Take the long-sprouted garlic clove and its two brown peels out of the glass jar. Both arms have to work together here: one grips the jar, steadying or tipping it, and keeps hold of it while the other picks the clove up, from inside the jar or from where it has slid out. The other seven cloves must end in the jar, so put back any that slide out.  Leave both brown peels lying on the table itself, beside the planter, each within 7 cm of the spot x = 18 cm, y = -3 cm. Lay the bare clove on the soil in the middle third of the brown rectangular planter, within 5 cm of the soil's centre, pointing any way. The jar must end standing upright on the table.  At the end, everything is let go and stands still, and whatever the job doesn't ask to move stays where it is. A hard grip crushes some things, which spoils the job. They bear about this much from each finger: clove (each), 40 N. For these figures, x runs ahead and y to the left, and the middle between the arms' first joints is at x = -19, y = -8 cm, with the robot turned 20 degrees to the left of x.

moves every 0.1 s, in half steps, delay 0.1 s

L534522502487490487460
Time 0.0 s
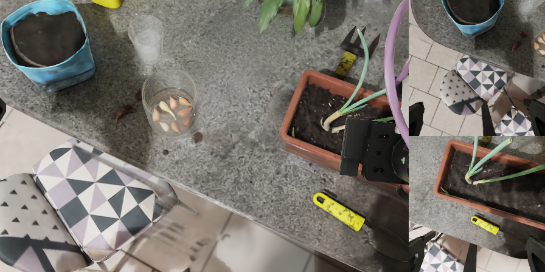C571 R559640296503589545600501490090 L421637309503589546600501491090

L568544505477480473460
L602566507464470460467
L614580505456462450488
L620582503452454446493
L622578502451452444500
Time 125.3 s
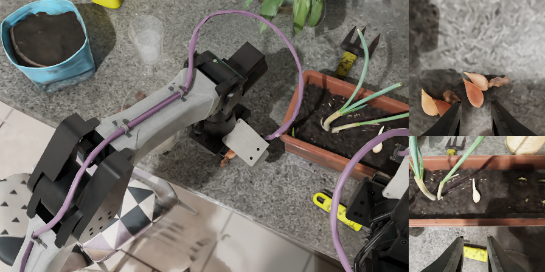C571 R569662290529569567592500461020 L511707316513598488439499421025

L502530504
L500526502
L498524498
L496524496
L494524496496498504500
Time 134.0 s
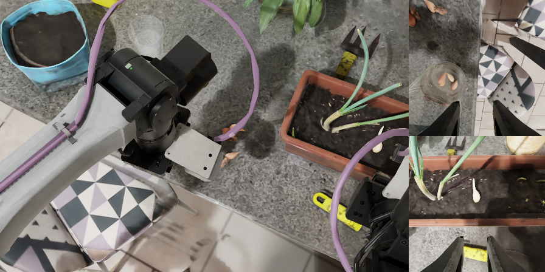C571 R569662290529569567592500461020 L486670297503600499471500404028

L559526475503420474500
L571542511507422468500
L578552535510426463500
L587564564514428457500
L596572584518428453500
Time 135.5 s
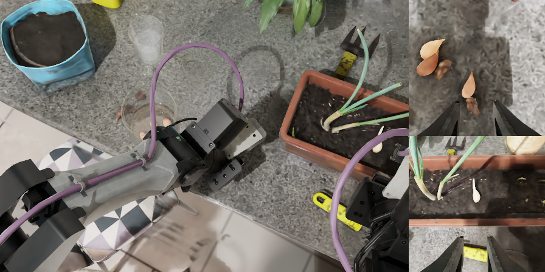C571 R569662290529569567592500461020 L512704310538590524558497419028

L505500522508494498500
L505500522508496500500
L503502518506496500500
L503502512
L502498508
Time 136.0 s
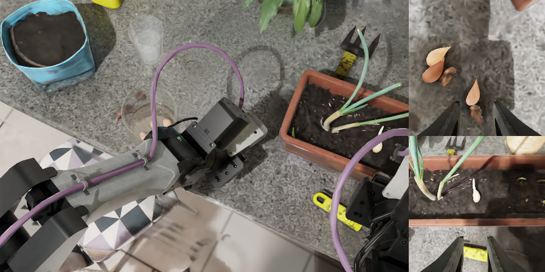C571 R569662290529569567592500461020 L513705312537589527560499420028

L502494506
L502494504
L502496502
L502496502
L502496502
L502496502
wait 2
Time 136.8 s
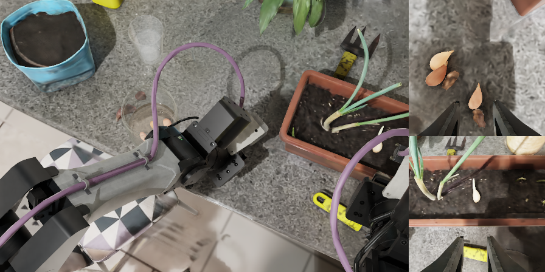C571 R569662290529569567592500461020 L513704313538588528560499420028

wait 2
L498506500489490513500
L496512502477478525500
L494526500479480525500
L481544489483484523500
L469556473485492519500
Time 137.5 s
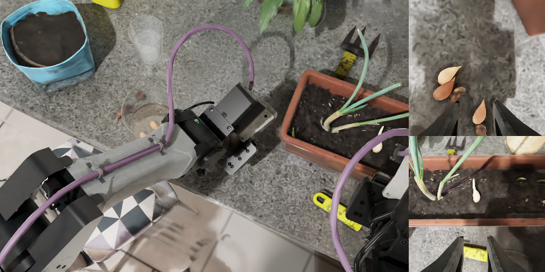C571 R569662290529569567592500461020 L515704317531592526567499426028

L475552475489496515500
L483536481492498510495
L487526483496500508495
L487520483496500506495
L487520483496500506495
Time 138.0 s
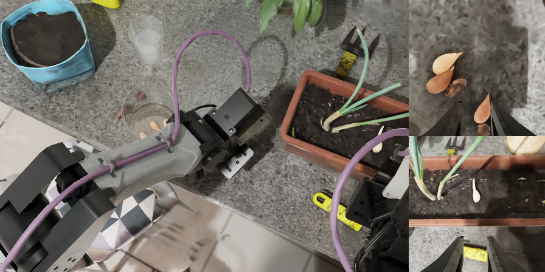C571 R569662290529569567592500461020 L514708316527593524569499427023

L489520482496500506495
L489518484496502506495
L491516486496502506495
L494512490498500504495
L494510494498500504495
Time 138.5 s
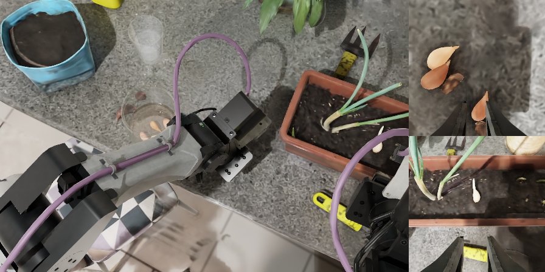C571 R569662290529569567592500461020 L513710314526594523568499427014

L492510496498500504495
L490508496
L490508498
L490508496
L492508496
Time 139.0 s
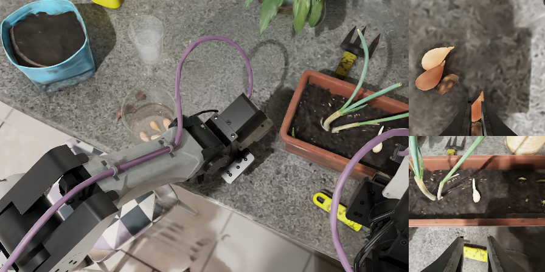C571 R569662290529569567592500461020 L514710314526594523568499427008

L492508498
L488476501
L484444503
L482426503
L482410505
L496414510504500496500
L513420515507502488500
L523428519511502485500
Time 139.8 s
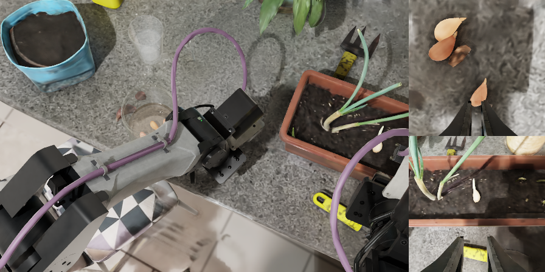C571 R569662290529569567592500461020 L508707312517597517569501428008

L525434521511502483500
L527434523511502483500
L529432523513502481500
L529438523511502483500
L523456515507502488500
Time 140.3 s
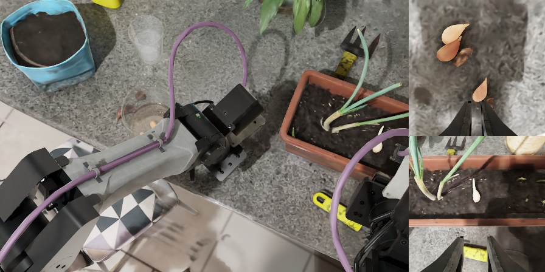C571 R569662290529569567592500461020 L509701313521596521569501427008

L514482507504502492500
L504504498
L500510496
L498510496
L496510496
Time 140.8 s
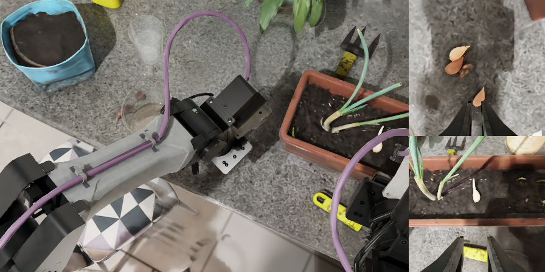C571 R569662290529569567592500461020 L511697315525594523568500427008

L496510494
L498508496
hold
hold
hold
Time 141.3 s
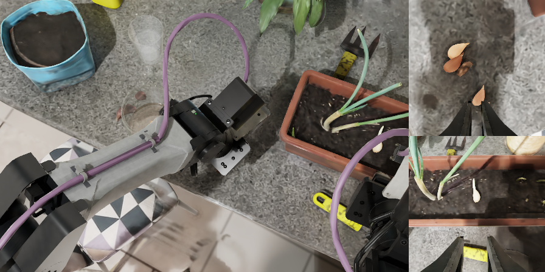C571 R569662290529569567592500461020 L511698314524594522568500427008

hold
hold
L491518478496484504519
L484532461492466508519
L480538455490458510511
L484528459492458508500
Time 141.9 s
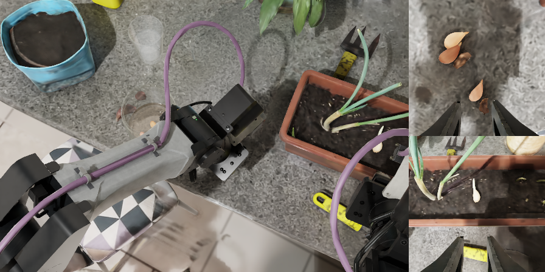C571 R569662290529569567592500461020 L509703310520596520575498433026

L487516479496468506500
L484508493498478506500
L488502501500486504500
L490502500502492504500
L490502498502494506500
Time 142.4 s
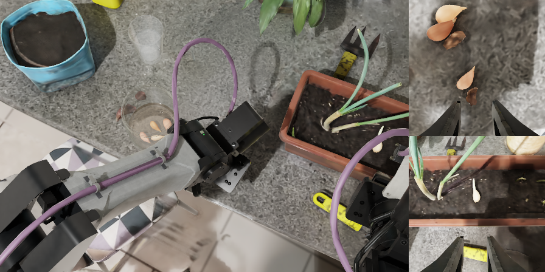C571 R569662290529569567592500461020 L509704307517596520582497442026

L490502500502494506500
L494498500
L496498498
hold
hold
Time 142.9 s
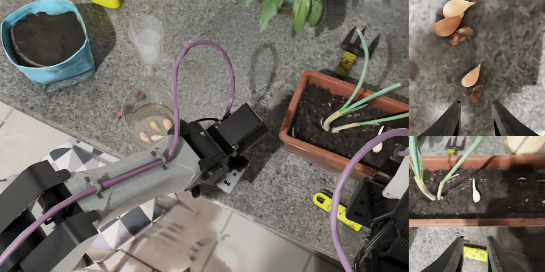C571 R569662290529569567592500461020 L507705307514597521583500445026

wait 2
L502498502
L502498502
L504498502
L504498502
L504514506500514498500
L504530508500524498500
L504540508500524498500
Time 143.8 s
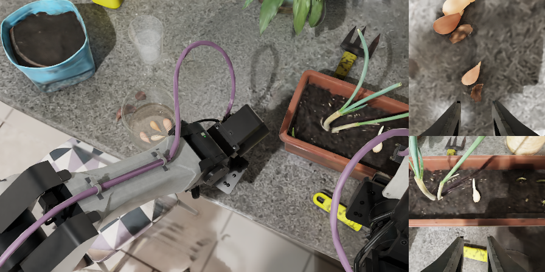C571 R569662290529569567592500461020 L508705307515596522581501442026

L500548502498518500500
L496546498496510502495
L496540496494506502495
L496534496494504502495
L494532496494504502495
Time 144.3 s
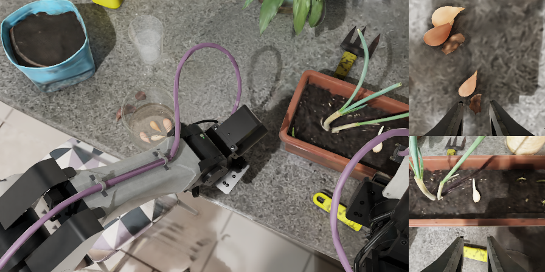C571 R569662290529569567592500461020 L509707308517596523577501437021

L494532494494502502495
L494530494494502502495
L492528494494502502495
L494516496496502502495
L498506500498502500495
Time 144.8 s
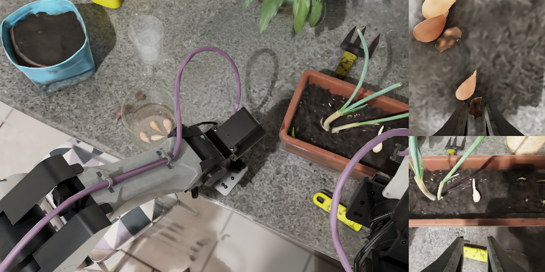C571 R569662290529569567592500461020 L508711307516597520577500436012

L500502500500500500495
L502502498500500500495
L502502496498500500495
L500502496
L500504496
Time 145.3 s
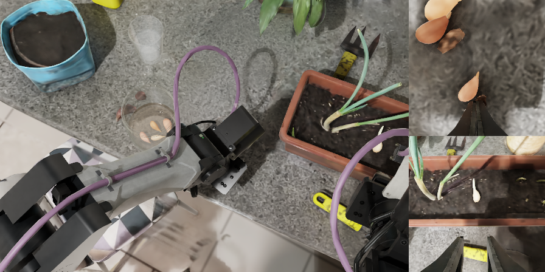C571 R569662290529569567592500461020 L508710308517596521577500436000

L500504496
L500504496
L502480498498500500508
L502456498
L523452517506488496500
L544450538514478491500
L554460552519472487500
L552476552520470489500
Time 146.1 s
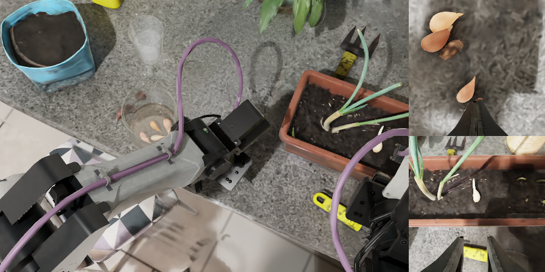C571 R569662290529569567592500461020 L513706311519596523580498440000

L530486537516476493500
L515484527512482495500
L509476524512488495500
L509472522512492495500
L509472522512494497500
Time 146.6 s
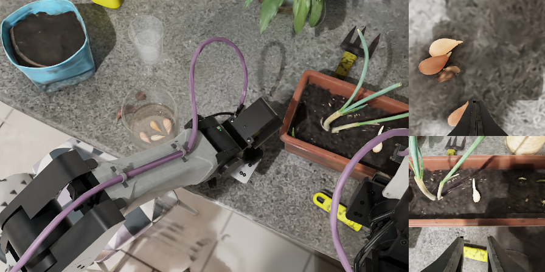C571 R569662290529569567592500461020 L515708312518595525585498447000

L509472520512494497500
L509474518510496498500
L507482512508498498500
L504486506
L502490502
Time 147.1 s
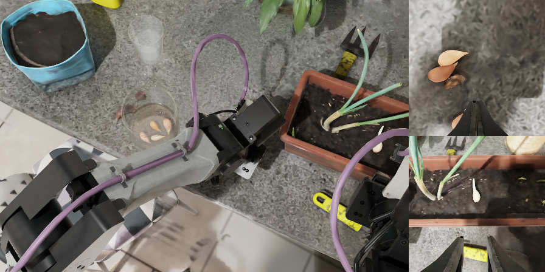C571 R569662290529569567592500461020 L516706315517594530586501449000

L502490500
L502490500
L502492500
L502492500
L502492500
L502494500
hold
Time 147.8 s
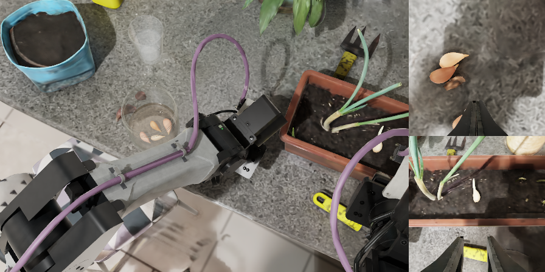C571 R569662290529569567592500461020 L516705315518593531586500449000

hold
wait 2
L479502479492512504523
L460502460486522509523
L450510448482528511514
L448520446481530513500
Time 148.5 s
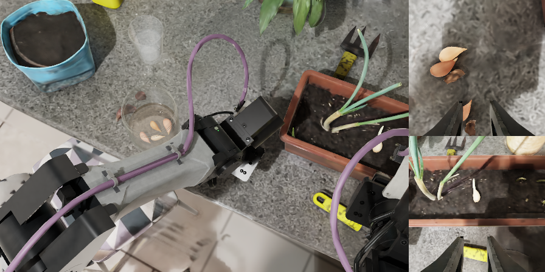C571 R569662290529569567592500461020 L514703311519594528582500443023

L460540464484522511500
L471556475488514509500
L479552487490508506500
L488546493494504504500
L492538496494502502500
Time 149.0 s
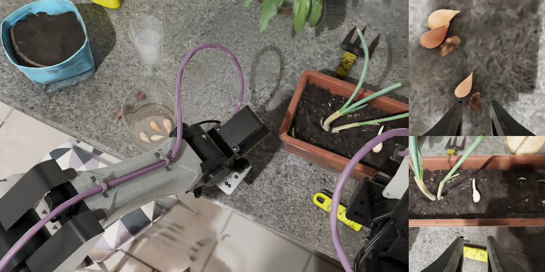C571 R569662290529569567592500461020 L510706308518596523577500436023

L488540495492502504500
L486538493492502506500
L484538491492502506500
L484538491490502508500
L482538491490502508500
